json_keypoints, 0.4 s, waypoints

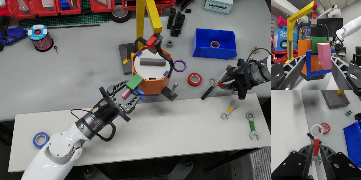R 483 -316 95, 22 39 -89, 96 -23 13, 14. L 451 21 192, 58 -79 21, -80 -59 -3, 48. Camera 94 51 899, 44 -4 -90, -8 -100 0
{"right": {"points": [457.3, -363.2, 202.8, 467.1, -312.3, 93.2, 499.4, -319.9, 97.7]}, "left": {"points": [381.9, 115.3, 166.7, 423.6, 0.3, 191.2, 478.4, 40.9, 193.3]}}

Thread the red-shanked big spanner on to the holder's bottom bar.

{"right": {"points": [435.0, -331.2, 204.6, 452.1, -266.5, 104.4, 471.5, -270.5, 107.2]}, "left": {"points": [381.9, 115.2, 166.6, 424.1, 0.6, 191.3, 478.0, 40.5, 193.3]}}
